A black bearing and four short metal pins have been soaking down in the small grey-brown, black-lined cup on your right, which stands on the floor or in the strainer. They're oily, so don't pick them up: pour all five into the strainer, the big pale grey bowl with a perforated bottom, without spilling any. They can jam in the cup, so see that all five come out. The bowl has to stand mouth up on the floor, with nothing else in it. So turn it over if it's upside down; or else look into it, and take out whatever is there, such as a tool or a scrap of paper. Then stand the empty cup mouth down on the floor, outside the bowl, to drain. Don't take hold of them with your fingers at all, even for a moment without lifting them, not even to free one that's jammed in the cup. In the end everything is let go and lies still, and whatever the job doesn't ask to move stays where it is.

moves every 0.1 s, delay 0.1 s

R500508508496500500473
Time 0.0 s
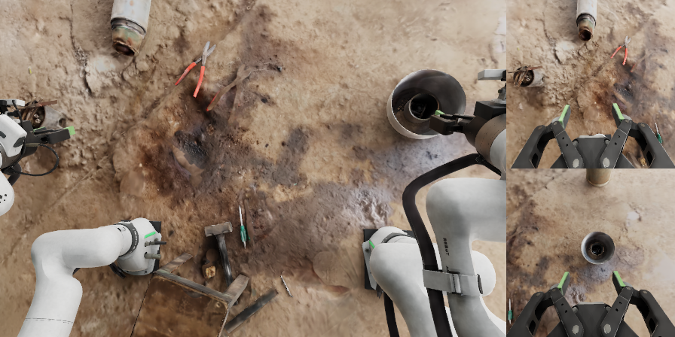C578 R584680300501586551600500499091e570641150 L322685301501588547600500499090e335641152

R501515516492500500473
R501526525487500500460
R501532533484500500467
R501535539483500500477
R501526535487500500488
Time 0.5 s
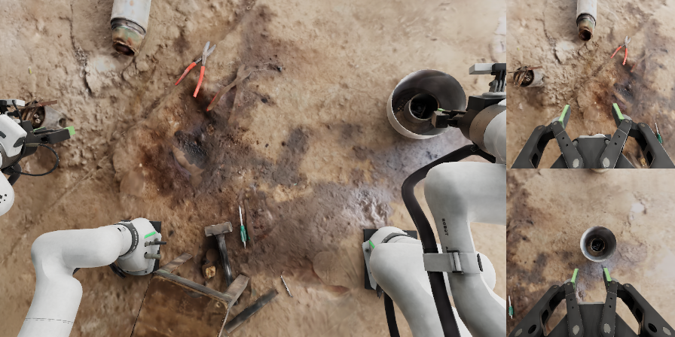C578 R584688303500591541600500500051e570634157 L322685301501588547600500499090e335641152

R501528534488501500483
R500530532489501500486
R500534532489501501486
R499527527491501501495
R499530527492501501500
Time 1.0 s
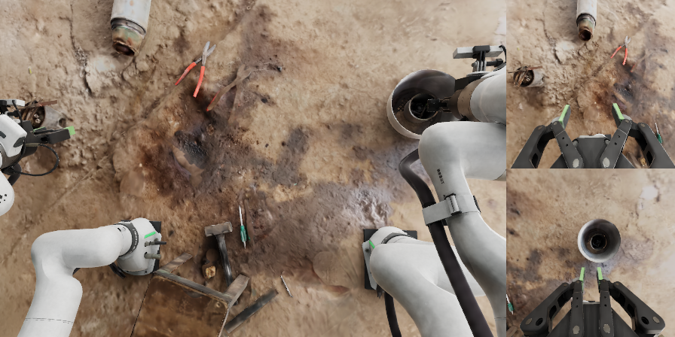C578 R585701312501596527600499500029e572621176 L322685301501588547600500499090e335641152

R499533527492501501500
R498538527492501501500
R498531523494501501500
R498533524494502501500
R498535524494502501500
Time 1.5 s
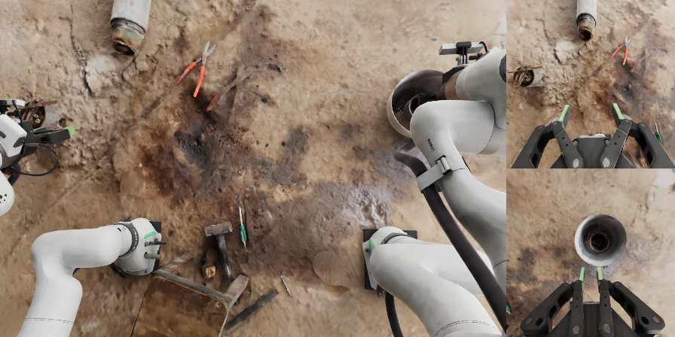C578 R585715317501599516600499501029e572615193 L322685301501588547600500499090e335641152

R498540525493502502500
R498533522494502502500
R499535523494502502500
R499533522495502501500
R499532521496501501500
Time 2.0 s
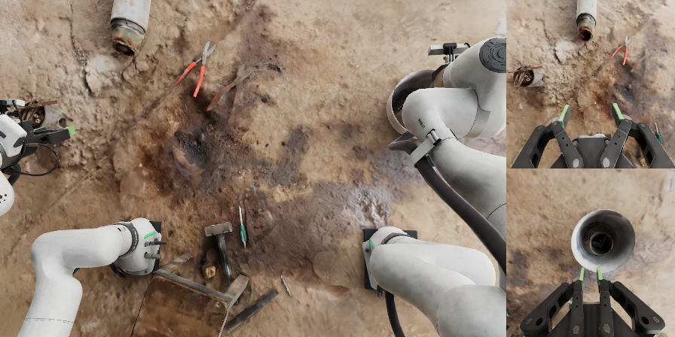C578 R585728322501600508600499500029e573613209 L322685301501588547600500499090e335641152

R499529520496501501500
R499524518497502502500
R499519517498502502500
R499515516498501501500
R499511514
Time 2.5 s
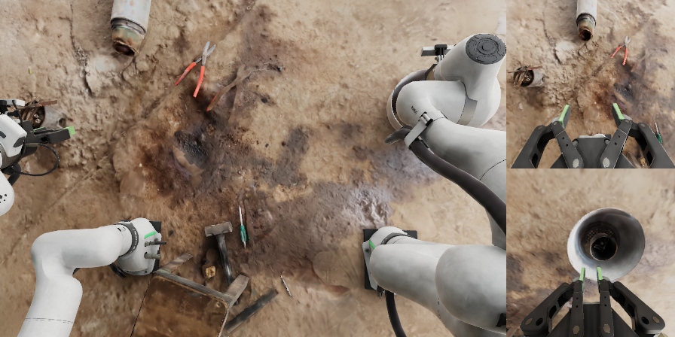C578 R585739325501600502600499499029e573613221 L322685301501588547600500499090e335641152

R499509513
R499508512500501501500
R499508512
R499508511499501501500
R499506511
